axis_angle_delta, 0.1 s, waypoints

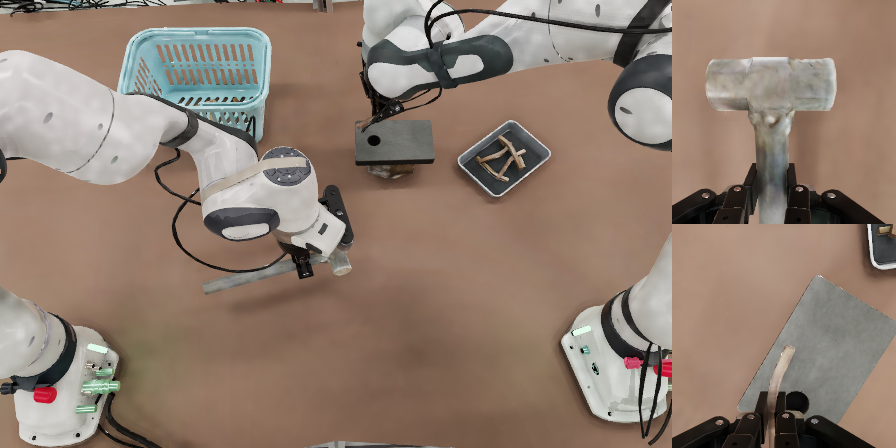R 480 -105 147, 1 0 -100, -87 -48 -1, 9. L 168 72 80, 0 1 -100, -97 -23 0, 26. Camera -245 9 1071, 45 -1 -89, -4 -100 -1

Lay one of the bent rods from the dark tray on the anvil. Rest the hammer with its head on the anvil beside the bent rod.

right position: 0.3 0.1 -2.3; rotation: -0.74 0.66 0.14 0.5; gripper: 0.0
left position: -0.1 0.1 0.0; rotation: -0.57 -0.70 -0.43 0.7; gripper: 0.0
